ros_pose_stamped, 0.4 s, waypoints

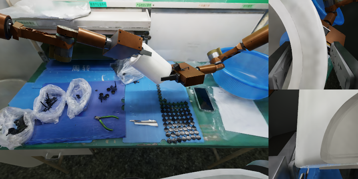R 514 -215 194, -4 100 -5, 95 2 -30, 22. L 547 -136 296, 10 -90 -42, -66 -37 65, 31. Base. Head -10 48. Camera 119 -9 582, 66 -13 -74, -17 -98 2
right_pose: {position: {x: 0.5141, y: -0.2147, z: 0.1937}, orientation: {x: -0.577, y: -0.439, z: -0.395, w: 0.564}}
right_gripper: {position: 0.0223}
left_pose: {position: {x: 0.5471, y: -0.1357, z: 0.2960}, orientation: {x: 0.797, y: -0.277, z: 0.228, w: 0.486}}
left_gripper: {position: 0.0312}
base: {forward: 0.0000, left: 0.0000, turn_left: 0.000}
head: {pan: -0.176, tilt: 0.836}

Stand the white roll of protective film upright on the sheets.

right_pose: {position: {x: 0.5123, y: -0.2139, z: 0.1949}, orientation: {x: -0.583, y: -0.435, z: -0.391, w: 0.564}}
right_gripper: {position: 0.0000}
left_pose: {position: {x: 0.5481, y: -0.1352, z: 0.2970}, orientation: {x: 0.797, y: -0.274, z: 0.230, w: 0.486}}
left_gripper: {position: 0.0000}
head: {pan: -0.174, tilt: 0.832}
